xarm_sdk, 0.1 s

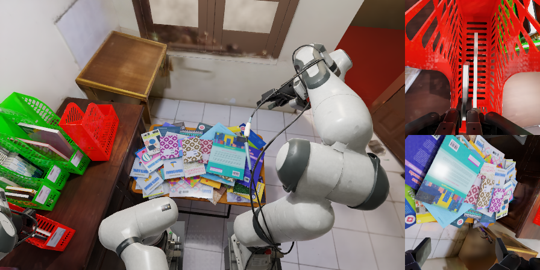R 494 -255 403, 3 62 -79, -30 76 58, 89. L -41 574 366, 3 13 -99, 95 -30 -1, 8. Camera -151 20 1129, 56 0 -83, 1 -100 1
right.set_servo_cartesian([493.7, -255.1, 403.2, 143.4, 12.1, -167.2])
right.set_gripper_position(845)
left.set_servo_cartesian([-41.0, 573.7, 365.8, -179.2, -7.6, 72.6])
left.set_gripper_position(79)

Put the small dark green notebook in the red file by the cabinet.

right.set_servo_cartesian([493.8, -255.1, 403.4, 143.4, 12.1, -167.2])
right.set_gripper_position(850)
left.set_servo_cartesian([-38.9, 579.4, 351.6, -178.5, -9.6, 72.9])
left.set_gripper_position(0)
